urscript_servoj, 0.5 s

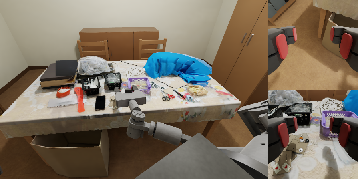R joints 125 -95 47 68 -45 -66 -107, 842 -403 102, 88 -33 -33, -35 -94 -1, 106. L joints -97 -115 91 -124 23 82 11, 693 445 3, 72 5 -69, 2 -100 -5, 106. Torso joints 487. Base. Head -32 36. Camera 123 -30 683, 68 -43 -59, -53 -85 1
servoj([2.1853, -1.6525, 0.8247, 1.1903, -0.7842, -1.1605, -1.8733]) # right
rq_move(0) # right
servoj([-1.7013, -2.0122, 1.5901, -2.1587, 0.4092, 1.4364, 0.1936]) # left
rq_move(0) # left
set_torso([0.487])
set_base([0.000, 0.000, 0.0000])
set_head([-0.5579, 0.6230])

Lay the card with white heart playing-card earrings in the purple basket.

servoj([2.1428, -1.6735, 0.7832, 1.1829, -0.8555, -1.1588, -1.8091]) # right
rq_move(1) # right
set_base([0.000, 0.000, 0.0003])
